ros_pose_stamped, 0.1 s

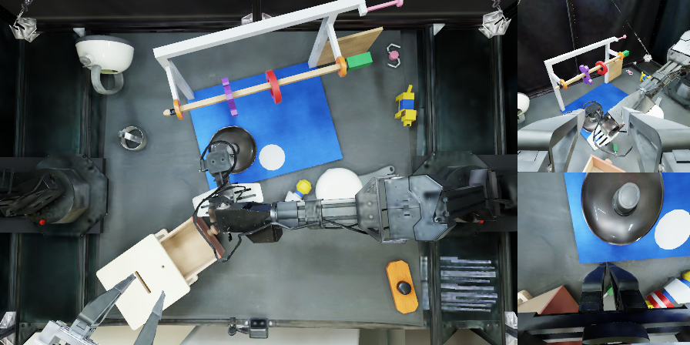R 7 66 12, 26 6 -96, 21 -98 -1, 0. L -128 149 394, 81 -47 -34, -50 -87 1, 40. Camera 3 -10 870, 6 1 -100, 0 -100 -1
right_pose: {position: {x: 0.0073, y: 0.0661, z: 0.0125}, orientation: {x: -0.985, y: -0.103, z: -0.134, w: 0.017}}
right_gripper: {position: 0.0000}
left_pose: {position: {x: -0.1276, y: 0.1487, z: 0.3942}, orientation: {x: 0.792, y: -0.209, z: 0.553, w: 0.151}}
left_gripper: {position: 0.0403}

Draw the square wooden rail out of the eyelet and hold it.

right_pose: {position: {x: 0.0287, y: 0.0744, z: 0.0159}, orientation: {x: -0.986, y: -0.093, z: -0.139, w: 0.022}}
left_pose: {position: {x: -0.1276, y: 0.1486, z: 0.3940}, orientation: {x: 0.792, y: -0.210, z: 0.554, w: 0.151}}
left_gripper: {position: 0.0401}
